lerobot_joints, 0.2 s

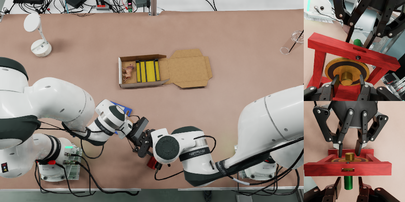R joints 37 8 57 -136 -11 139 41, -39 -31 152, 1 0 -100, 88 -48 1, 36. L joints -76 16 1 -148 -117 125 142, -16 20 96, -57 -68 -46, -82 45 36, 42. Camera -91 14 1037, 34 1 -94, 0 -100 -1
{"right_j1.pos": 37.1, "right_j2.pos": 7.7, "right_j3.pos": 56.9, "right_j4.pos": -135.6, "right_j5.pos": -10.9, "right_j6.pos": 138.9, "right_j7.pos": 41.0, "right_grip.pos": 41, "left_j1.pos": -75.7, "left_j2.pos": 15.9, "left_j3.pos": 1.1, "left_j4.pos": -148.5, "left_j5.pos": -116.9, "left_j6.pos": 124.9, "left_j7.pos": 141.7, "left_grip.pos": 47}

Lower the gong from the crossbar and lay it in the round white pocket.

{"right_j1.pos": 37.3, "right_j2.pos": 8.4, "right_j3.pos": 56.7, "right_j4.pos": -135.4, "right_j5.pos": -11.3, "right_j6.pos": 139.1, "right_j7.pos": 41.3, "right_grip.pos": 41, "left_j1.pos": -76.3, "left_j2.pos": 18.9, "left_j3.pos": 0.8, "left_j4.pos": -146.2, "left_j5.pos": -117.7, "left_j6.pos": 125.7, "left_j7.pos": 142.9, "left_grip.pos": 46}
